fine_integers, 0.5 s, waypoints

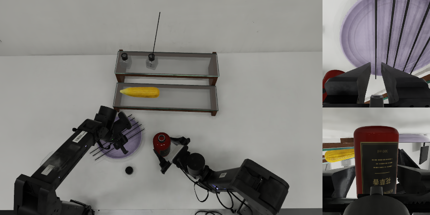R 265 7 66, 64 74 -19, -76 65 0, 69. L 298 167 54, 20 -28 -94, 82 57 1, 18. Camera -10 -7 906, 47 1 -88, -1 -100 -2
26520,676,6620,-7508,16403,6210,6948,29762,16669,5431,13147,24959,-2228,1766

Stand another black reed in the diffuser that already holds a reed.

26481,759,6632,-7598,16413,6225,2834,29762,16669,2231,13128,24877,-2255,1390
